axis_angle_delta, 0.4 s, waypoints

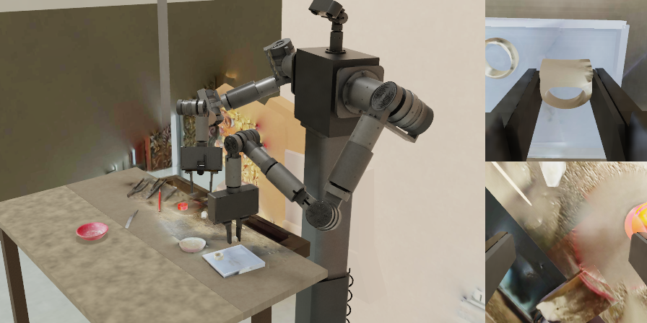R 447 -132 68, 13 30 -94, 93 -36 1, 60. L 455 246 59, 0 1 -100, -98 -19 0, 24. Camera 954 1673 859, -33 -88 -34, -94 35 0

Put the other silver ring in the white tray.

right position: 1.5 8.0 -0.8; rotation: -0.90 0.29 0.32 20.0; gripper: 5.9
left gripper: 0.0
